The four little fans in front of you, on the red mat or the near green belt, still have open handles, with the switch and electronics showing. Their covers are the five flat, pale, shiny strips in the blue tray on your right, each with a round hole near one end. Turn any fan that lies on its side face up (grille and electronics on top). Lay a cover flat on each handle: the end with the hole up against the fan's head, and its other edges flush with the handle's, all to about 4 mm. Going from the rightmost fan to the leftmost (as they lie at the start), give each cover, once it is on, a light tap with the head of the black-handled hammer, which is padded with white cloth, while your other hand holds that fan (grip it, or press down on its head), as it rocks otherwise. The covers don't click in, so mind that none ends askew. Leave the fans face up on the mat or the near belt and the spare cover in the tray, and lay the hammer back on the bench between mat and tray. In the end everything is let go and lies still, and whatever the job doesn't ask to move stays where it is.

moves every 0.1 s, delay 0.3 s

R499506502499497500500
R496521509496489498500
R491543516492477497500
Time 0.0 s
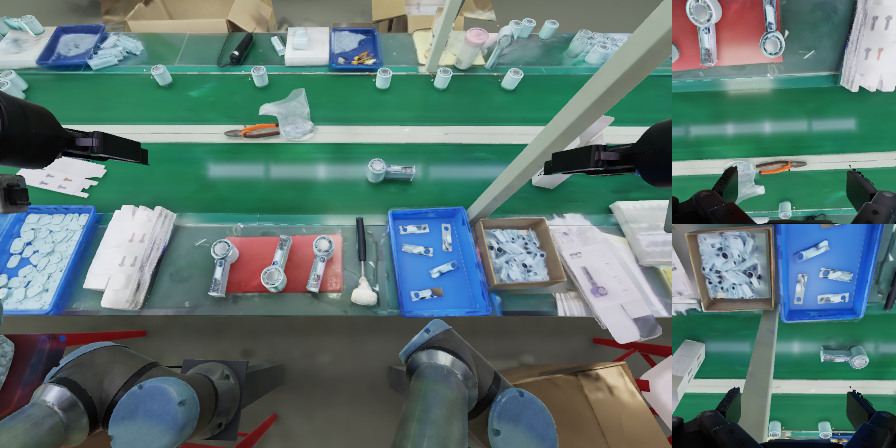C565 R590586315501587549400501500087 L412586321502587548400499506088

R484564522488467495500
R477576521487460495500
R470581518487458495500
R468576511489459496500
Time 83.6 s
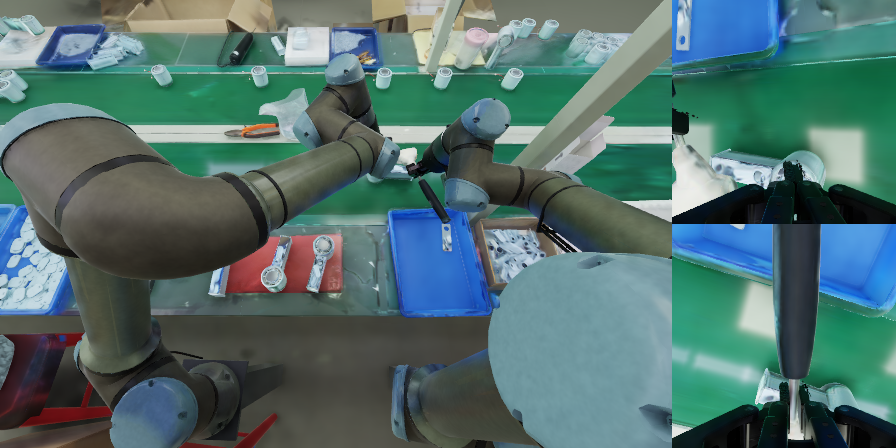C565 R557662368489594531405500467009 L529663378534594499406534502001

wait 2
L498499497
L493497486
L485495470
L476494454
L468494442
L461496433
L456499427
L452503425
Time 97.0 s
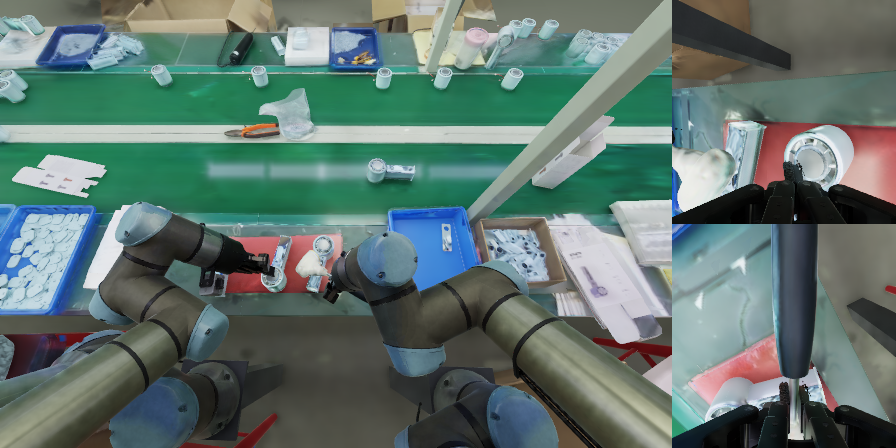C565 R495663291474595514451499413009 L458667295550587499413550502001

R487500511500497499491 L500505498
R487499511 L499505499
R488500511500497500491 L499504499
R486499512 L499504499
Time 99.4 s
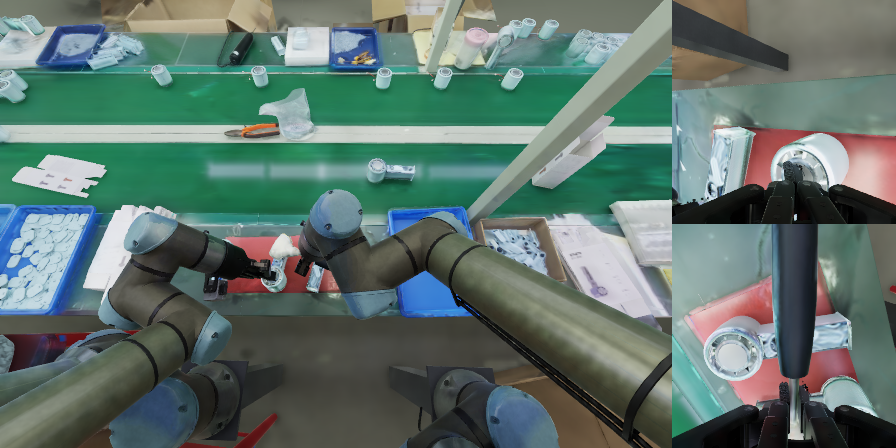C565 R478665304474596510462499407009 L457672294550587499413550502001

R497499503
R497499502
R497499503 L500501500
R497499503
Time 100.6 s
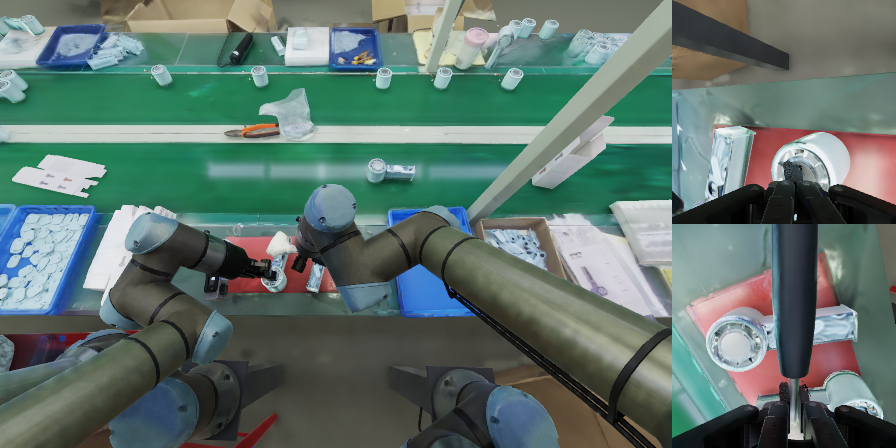C565 R476665307474596510464499407009 L458672294550586499414550502000

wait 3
R500503500
R500507500
R500512500
R500516499
R501516498
R501515498
R502511498
R501507499
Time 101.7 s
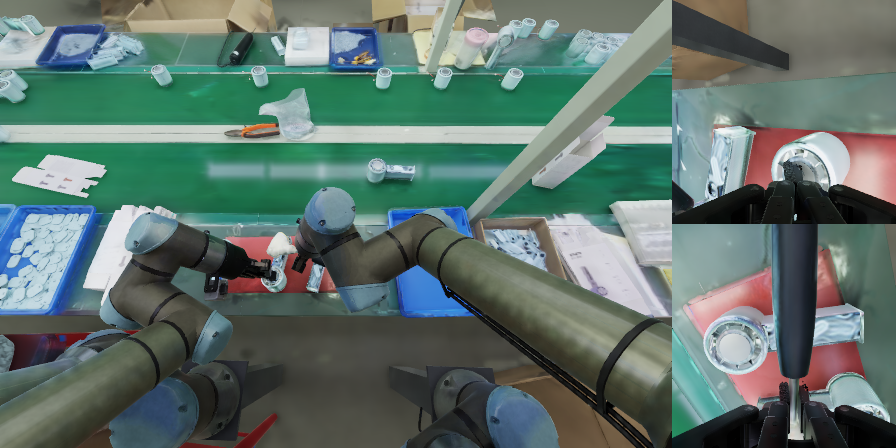C565 R476669307474596510464499407009 L458672294550586499414550502000

R501504499
R501494499
R500484499
R500475500
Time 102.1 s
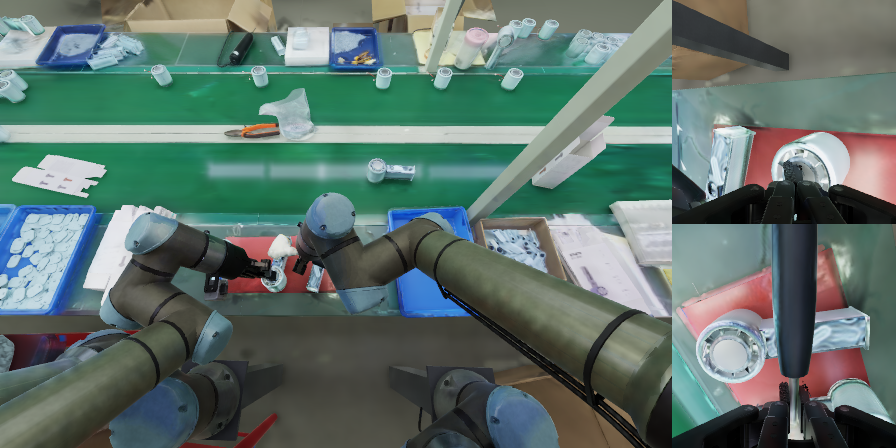C565 R476671306474596510464499407009 L458672294550586499414550502000

R500474501
R500483500
R500493500
hold
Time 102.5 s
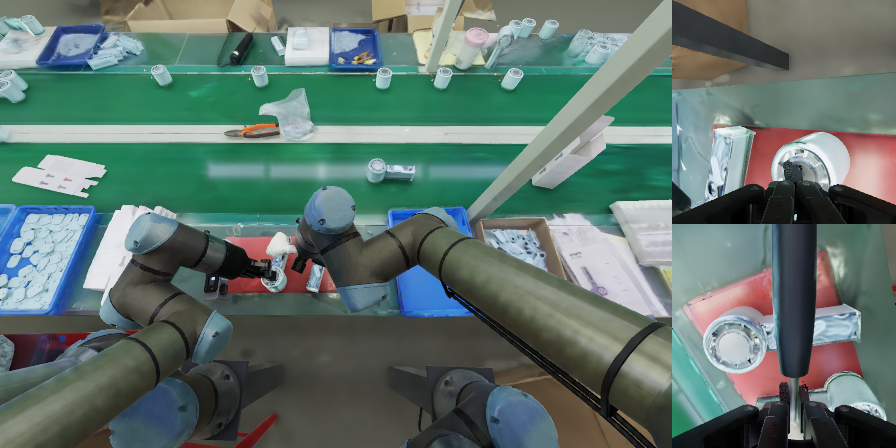C565 R476664306474596509464499407009 L458672294550586499414550502000

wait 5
R500500499 L497495500
R499500499 L495490501
R498500499 L494485503
R498500499 L496483504
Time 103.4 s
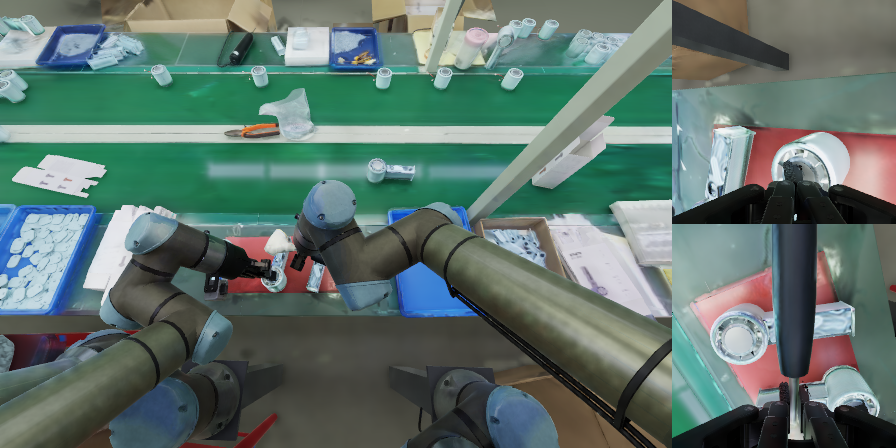C565 R476662306474596509464499407009 L458672294550586499414550502000

R498500499 L497485503
R497500499 L493491505499500500500
R497500499 L489495507
R496500499 L486497510498500500500
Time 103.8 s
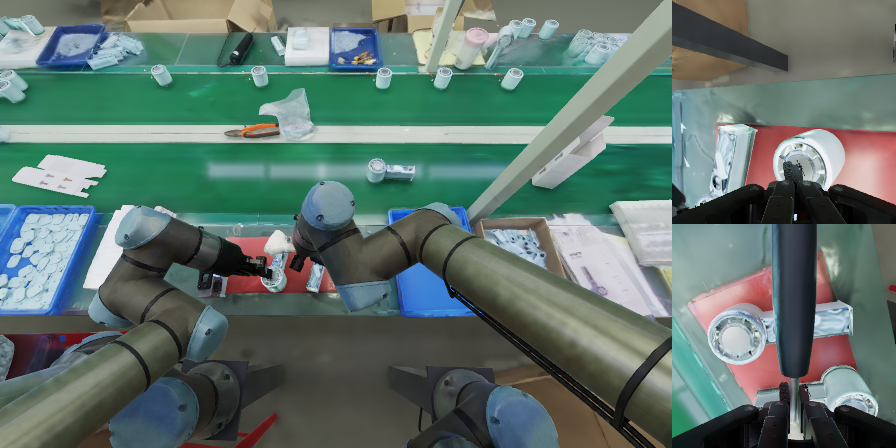C565 R475663306474596509464499407009 L456667294550587498413550502001

R497499499501500501491 L486497509498500500500
R497499499 L489498508
R497500498 L489498507498500499500
R496500498 L489498507
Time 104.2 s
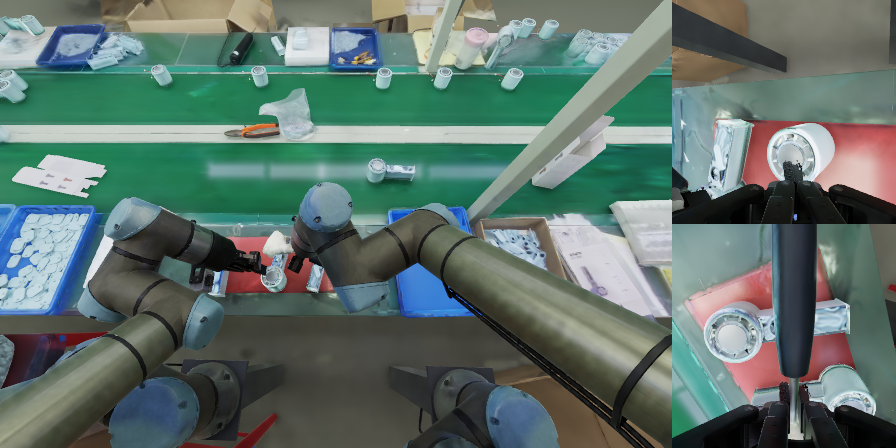C565 R474663305474596510464499407009 L451666297549587496413549501001

R495501497 L486498509498500500500
R495500498 L486498509
R496500499 L490499507
R496500499 L490499507499500500500
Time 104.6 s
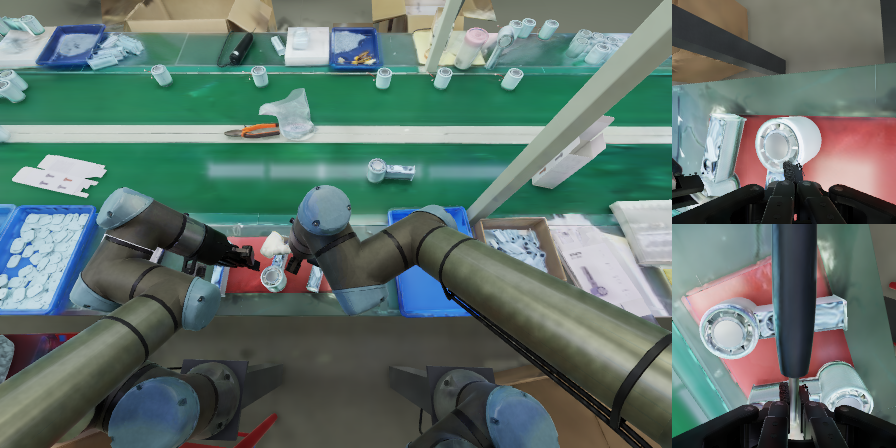C565 R473663305473596510464500407009 L447666299550587494413550499001

R495500498501500501491 L489499507498500499500
R493500497 L486498510
R494500497 L487499508498500500500
R493501495 L488498508
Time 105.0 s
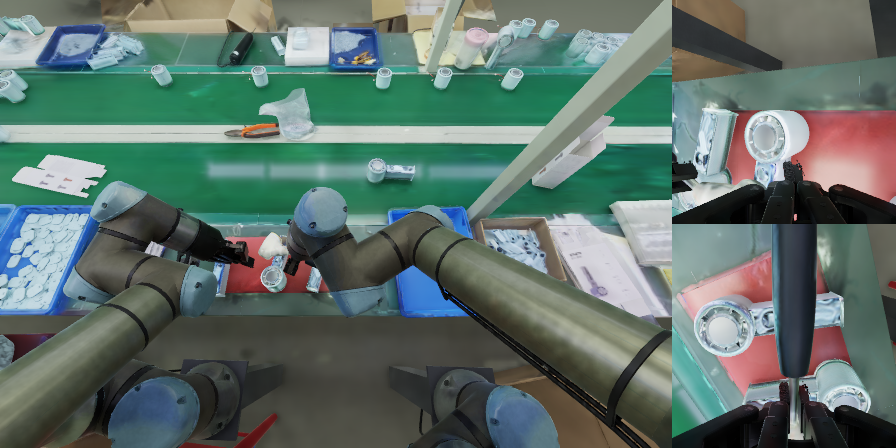C565 R472663304473596510464500407009 L443666302549587492413549499001

R492501496500500501491 L487498508498500500500
R490501496 L485498509
R493500497 L489499508498499499500
R492500495500500501491 L489499507
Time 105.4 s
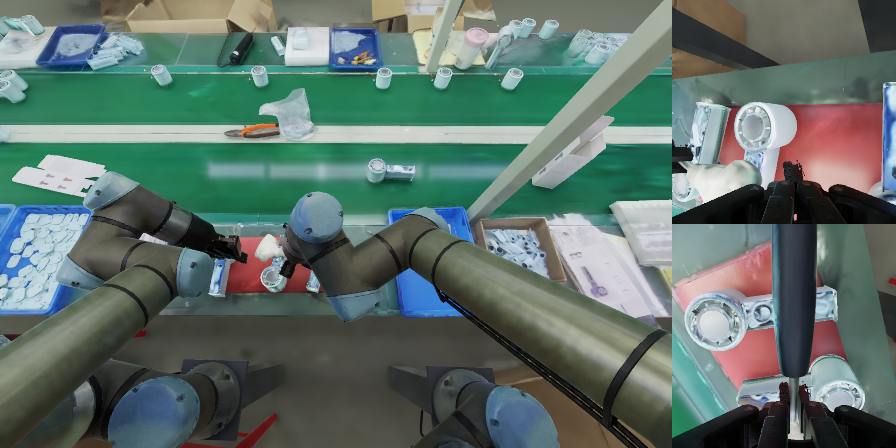C565 R469663302472595511464500407009 L438665304549587490413549498001

R490500495 L489499508498500500500
R488501494501500502491 L486498509
R487501493 L486499509498500500500
R487501494501500502491 L486499508
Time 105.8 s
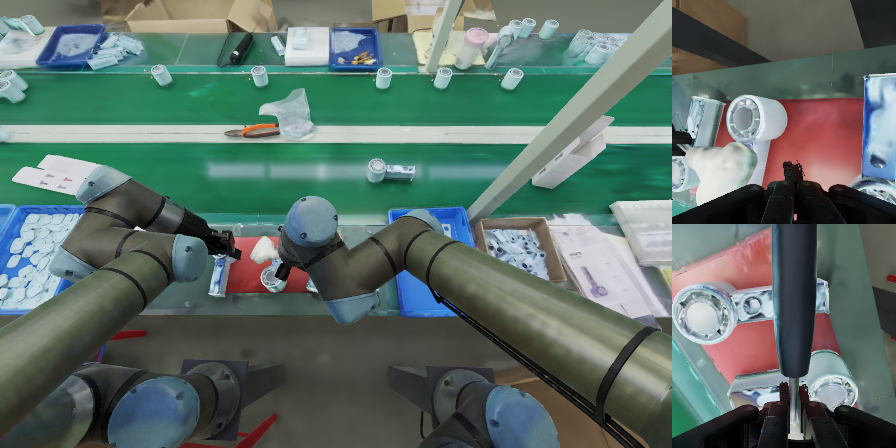C565 R466663301471595511464500407009 L434665306550586489413550496001

R487502493 L488499508
R487501494501500502491 L490498507499500500500
R486501492 L490498507
R485501492501500502491 L490499507498500500500
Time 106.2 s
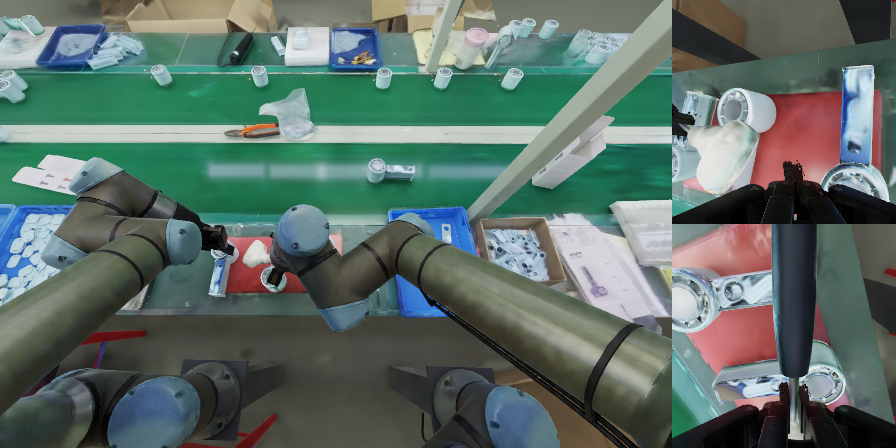C565 R462664299469594512464500407009 L429665309550586487413550495001

R490501495 L493499505
R490500496 L494499504
R489501494500500501491 L494499503
R485501492 L493499505
